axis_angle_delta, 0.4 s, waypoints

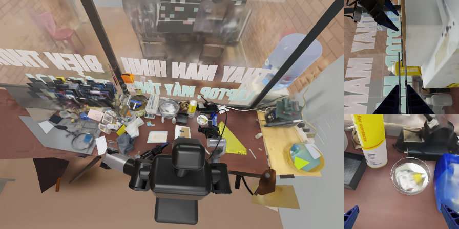R 435 -228 188, 79 12 -61, 14 -99 0, 103. L 263 91 167, 56 -83 0, 0 0 -100, 12. Camera -87 39 1345, 47 3 -88, 5 -100 0

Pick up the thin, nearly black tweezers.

left position: 0.1 -0.9 0.2; rotation: -0.96 0.15 0.23 0.4; gripper: 1.1
